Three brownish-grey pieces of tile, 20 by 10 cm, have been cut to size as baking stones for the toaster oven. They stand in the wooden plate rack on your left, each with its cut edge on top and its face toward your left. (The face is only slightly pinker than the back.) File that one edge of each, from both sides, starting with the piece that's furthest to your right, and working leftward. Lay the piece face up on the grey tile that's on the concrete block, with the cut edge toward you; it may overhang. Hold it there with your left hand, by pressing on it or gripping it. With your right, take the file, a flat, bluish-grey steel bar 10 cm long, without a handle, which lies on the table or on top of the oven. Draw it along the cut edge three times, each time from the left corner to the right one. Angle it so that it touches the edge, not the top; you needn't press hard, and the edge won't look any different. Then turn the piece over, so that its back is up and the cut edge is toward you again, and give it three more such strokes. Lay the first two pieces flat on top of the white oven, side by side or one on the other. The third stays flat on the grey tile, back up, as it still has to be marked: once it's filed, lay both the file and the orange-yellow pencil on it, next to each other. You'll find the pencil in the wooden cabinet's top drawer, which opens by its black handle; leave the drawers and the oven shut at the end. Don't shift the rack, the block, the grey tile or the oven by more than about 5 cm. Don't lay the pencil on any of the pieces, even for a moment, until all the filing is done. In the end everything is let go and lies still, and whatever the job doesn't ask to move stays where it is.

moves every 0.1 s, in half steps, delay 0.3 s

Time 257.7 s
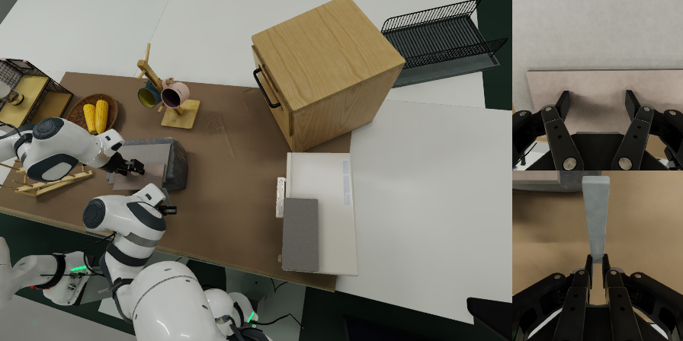C568 R389706291501598520600500498014e470602200 L353698326501600500600499498071e264600252

L504510501
L504510501
L504510501
L504510501
L504510501
L504510501
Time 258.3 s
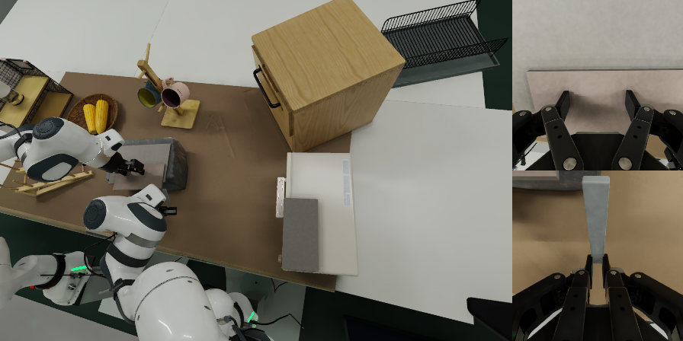C568 R389706291500598520600500498014e471602200 L353698326501600500600499498071e264600252

L504510501
L504510501
R469500501 L504510501
R439502504 L504510501
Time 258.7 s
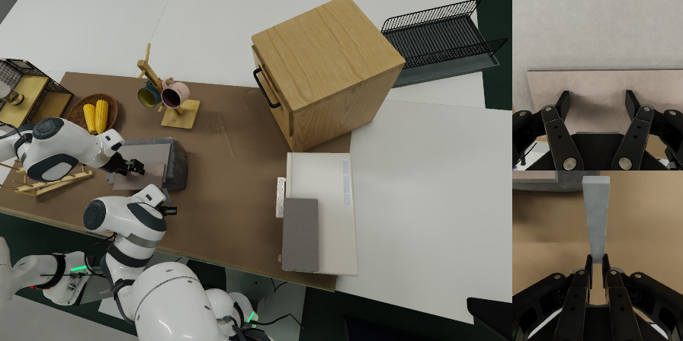C568 R389706291501598520600500498014e470602200 L353698326501600500600499498071e264600252

R411504504 L504510501
R418504509 L504510501
R408506517 L504510501
R400508521502502500490 L504510501
R390506523 L504510501
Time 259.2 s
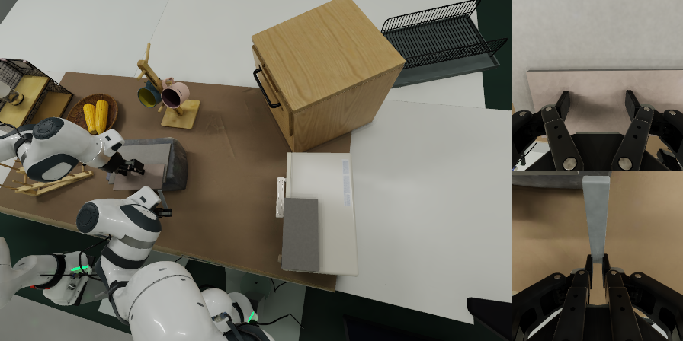C568 R384706289500598521600500498014e468601202 L353698326501600500600499498071e264600252

R408508521 L504510501
R405510524508500500490 L504510501
R400512527512500499490 L504510501
R391514525515502501490 L504510501
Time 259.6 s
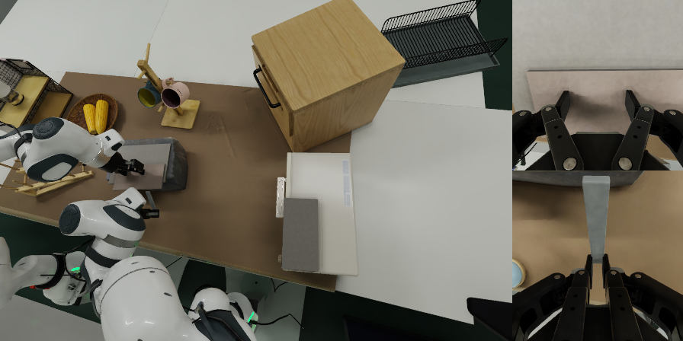C568 R372706289500598521600500498014e459598206 L353698326501600500600499498071e264600252

R409514523511502502490 L504510501
R406518528515502501490 L504510501
R401522533520502499490 L504510501
R392524537525502500490 L504510501
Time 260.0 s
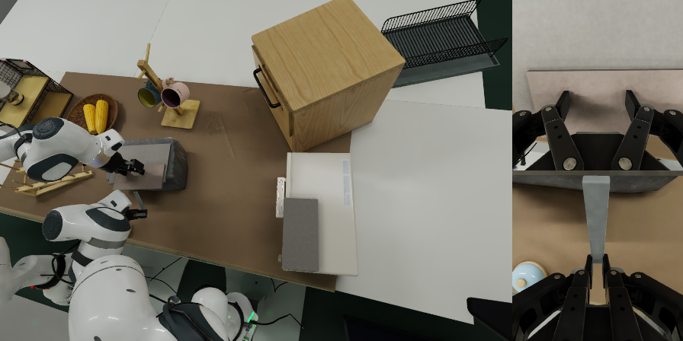C568 R361707290501597526600500499014e448596208 L353698326501600500600499498071e264600252

R405522534522500499490 L504510501
R405526541524500498490 L504510501
R403526549527498500490 L504510501
R407524552527498500490 L504510501
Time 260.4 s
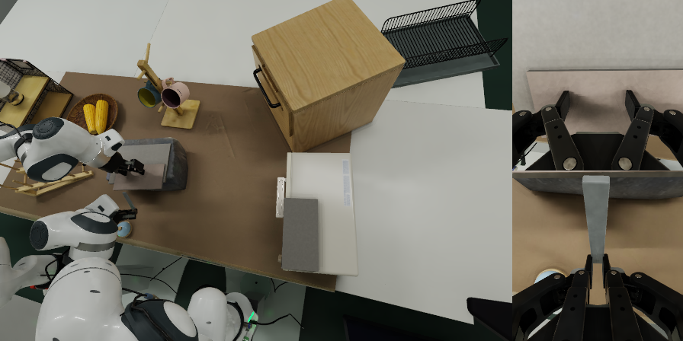C568 R349709292501594534600500498014e436596209 L353698326501600500600499498071e264600252

R423522547518498500490 L504510501
R438518541512500499490 L504510501
R455514537508498500490 L504510501
R466510532 L504510501
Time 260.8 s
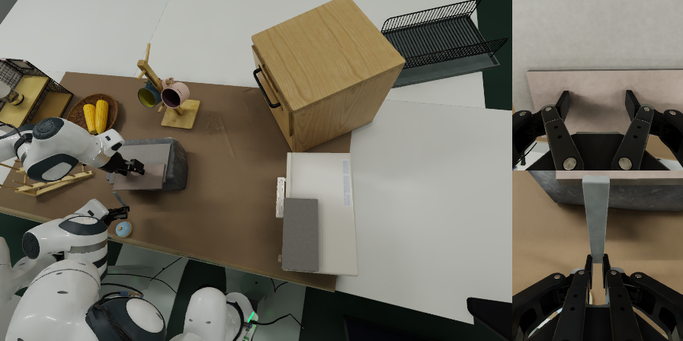C568 R339712296501590544600500498014e424597209 L353698326501600500600499498071e264600252

R492508527500498502490 L504510501
R514506524497498503490 L504510501
R536504520493498504490 L504510501
R555504514489498505490 L504510501
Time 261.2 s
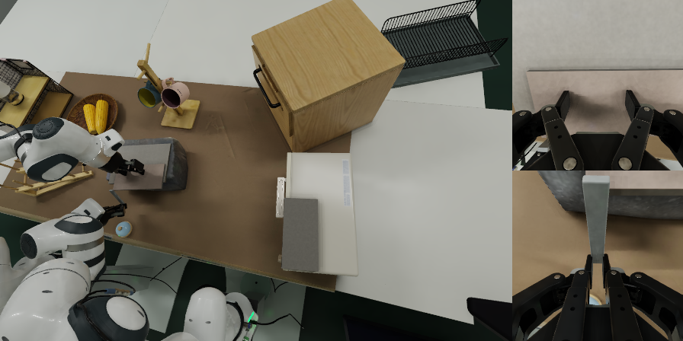C568 R335713299503588547600498497014e417598210 L353698326501600500600499498071e264600252

R564502504485496506490 L504510501
R573500497483496506490 L504510501
R579498494483494506490 L504510501
R580498492483494506490 L504510501
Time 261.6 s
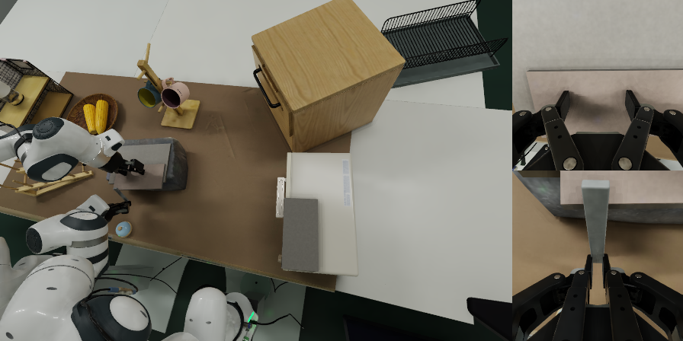C568 R340714301504589546600497496014e419598210 L353698326501600500600499498071e264600252

R580498490483494506490 L504510501
R577500488481496506490 L504510501
R577498488481496506490 L504510501
R577498488481496505490 L504510501
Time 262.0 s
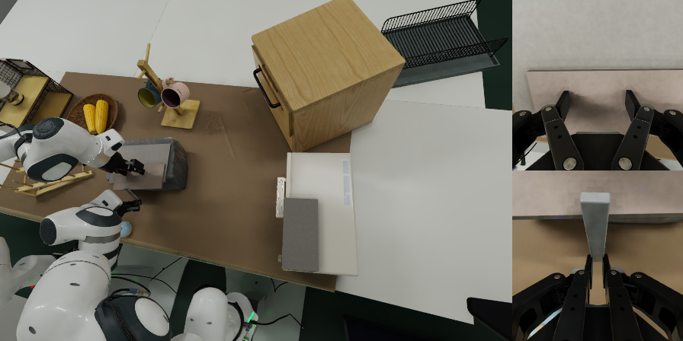C568 R351714302504592540600498496014e428597211 L353698326501600500600499498071e264600252

R577498488482496504490 L504510501
R577498486482494504490 L504510501
R577498486482494504490 L504510501
R577498486481496505490 L504510501
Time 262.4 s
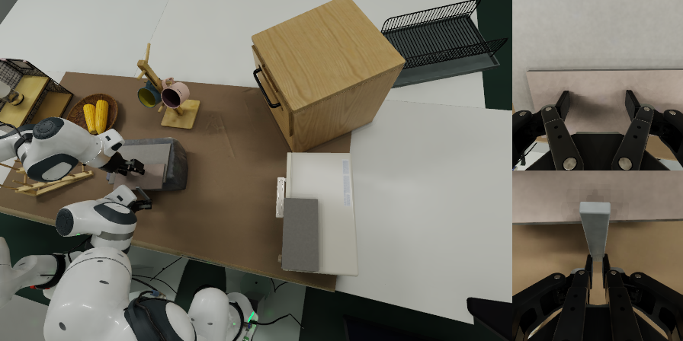C568 R362714301503594534600499496014e437596210 L353698326501600500600499498071e264600252

R577498486481496505490 L504510501
R575496487482496504490 L504510499
R569498488483496506490 L504510499
R561498488485496506490 L504510499
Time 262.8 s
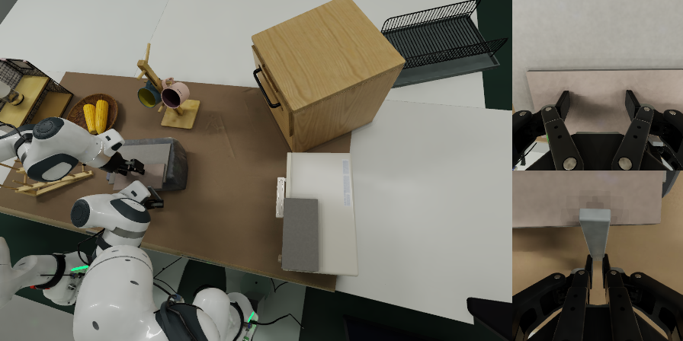C568 R374713301503596527600498496014e447596209 L353698326501600500600499498071e264600252

R551500490487494505490e539506483 L504510499
R531500491491494504490e524504486 L504510499
R517498484493496506490 L504510499
R505494478495496503490 L504510499
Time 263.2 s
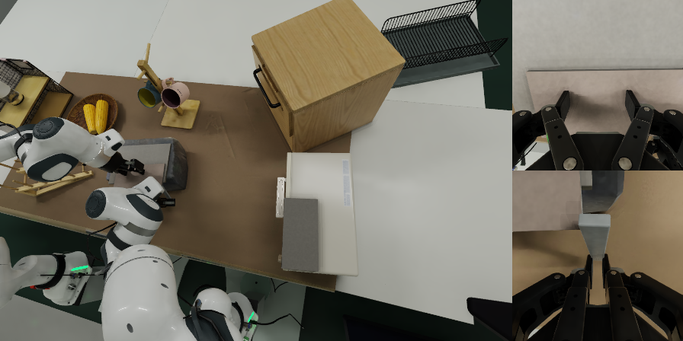C568 R385713300503598521600498496014e455597207 L353698326501600500600499498071e264600252

R500492473495496503490 L504510499
R500490475497496503490 L504510499
R503488477 L504510499
R505490478 L504510499
